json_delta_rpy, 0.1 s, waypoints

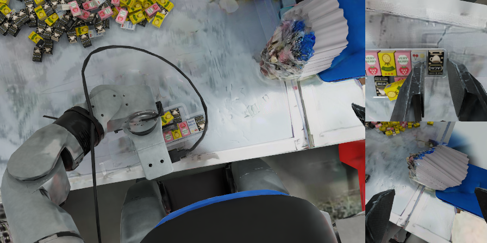R 165 -287 218, 76 29 -58, 35 -93 0, 82. L 202 60 25, -18 0 -98, -9 100 1, 20. Camera 98 24 834, 15 -4 -99, -24 -97 0

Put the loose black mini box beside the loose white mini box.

{"right": {"position": {"x": 0.0, "y": -0.1, "z": 0.1}}, "left": {"position": {"x": 0.8, "y": -0.2, "z": 3.0}, "rotation": {"roll": 0.0, "pitch": 0.0, "yaw": -0.1}, "grip": 0.25}}
